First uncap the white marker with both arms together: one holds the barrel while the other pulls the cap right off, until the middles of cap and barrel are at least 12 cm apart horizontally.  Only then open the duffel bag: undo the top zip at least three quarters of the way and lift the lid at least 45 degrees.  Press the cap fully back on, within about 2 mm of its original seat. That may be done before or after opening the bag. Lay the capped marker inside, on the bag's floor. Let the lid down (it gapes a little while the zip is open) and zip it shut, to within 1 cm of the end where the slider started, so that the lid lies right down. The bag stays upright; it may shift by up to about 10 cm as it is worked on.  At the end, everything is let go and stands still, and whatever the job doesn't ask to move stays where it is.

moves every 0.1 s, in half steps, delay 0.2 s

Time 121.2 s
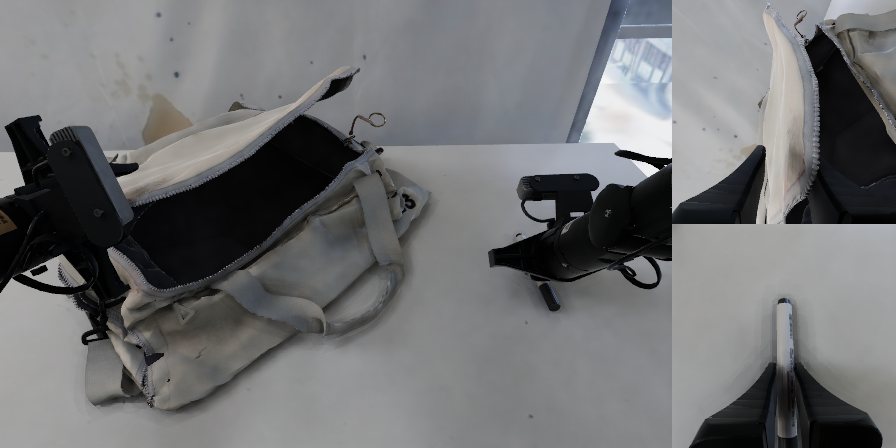C539 R565613360500581559600498503012 L448566343535527590537584461029

R490480497497498502490 L471444532489488458500
R490450497 L470448533490488460500
R490448497 L476462525493490470500
R481434502500496503490 L473466528493490470500
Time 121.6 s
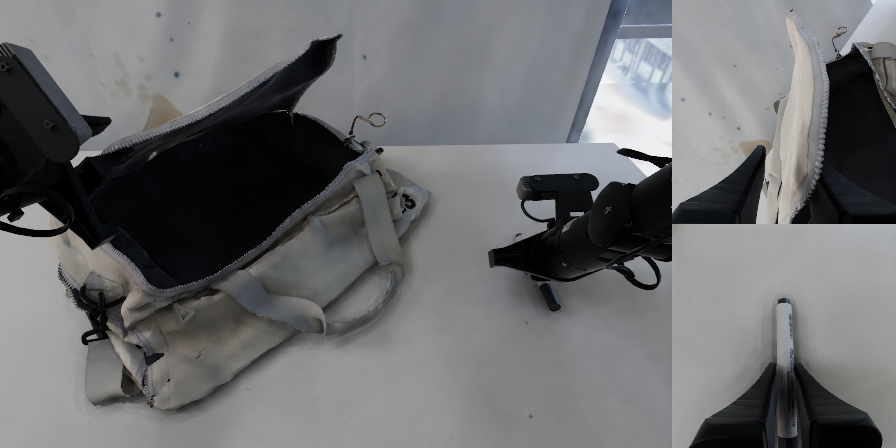C539 R564612360499582558600498503012 L443556348535524591558570459029

R474426502501494502490 L470468533490490467500
R474440502500494500490 L473476528492492473500
R455446504500490503490 L475480526491494474500
R435450504498486501490 L474482529492494473500
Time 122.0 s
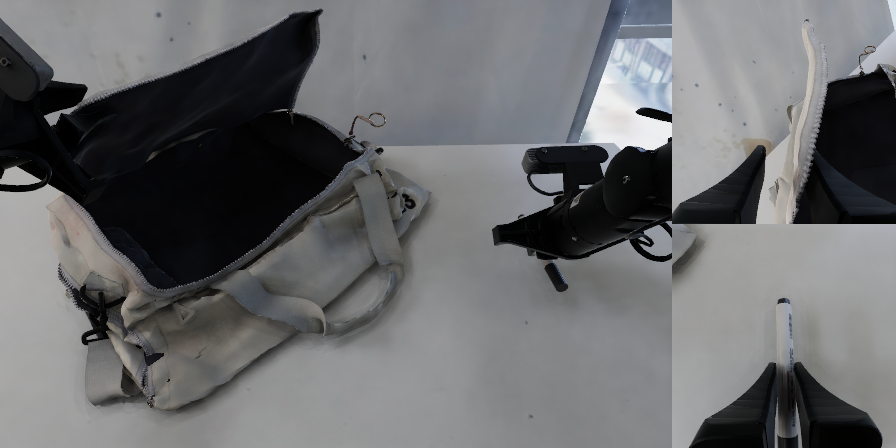C539 R563602360498582558600499505012 L438550352533521592571558461029

R427452502498482501490 L471480532491494472500
R420450503500482503490 L481488522494496479500
R418448501500482500490 L494494512496498488500
R418448501500482500490 L501498504
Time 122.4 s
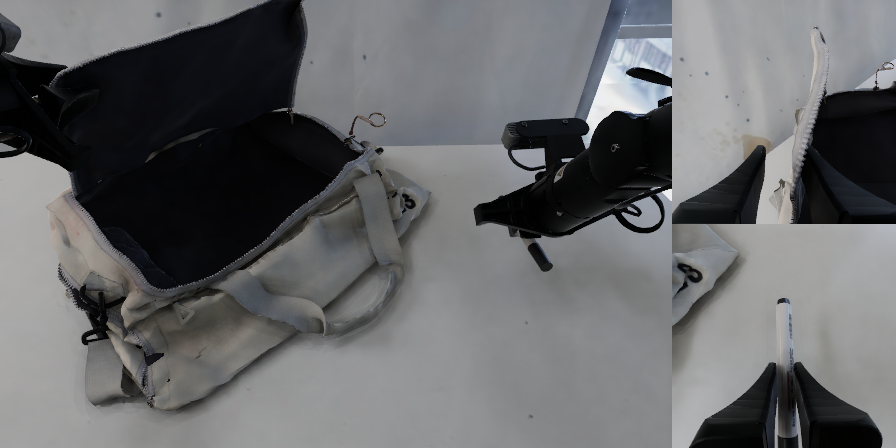C539 R554595360493582557599500512012 L434547357532521592580546462029

R416448501500482500490 L501498504
R417448500500480500490 L501498504
R417448500500482500490
R416450501500482500490
